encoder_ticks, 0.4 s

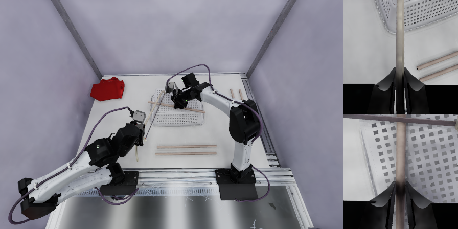R joints 30 114 90 -33 -30 -37, 383 -1 124, 17 69 -71, 97 -23 0, 14. L joints -56 41 42 -41 -30 -21, 182 165 197, 78 -28 -56, -34 -94 -1, 10. Camera -114 14 860, 51 1 -86, -1 -100 -2
2392,3341,3075,1675,1704,1627,14,1415,2513,2525,1577,1711,1811,10

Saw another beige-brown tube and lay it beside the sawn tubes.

2392,3341,3075,1675,1704,1628,0,1496,2733,2610,1740,1721,1829,0
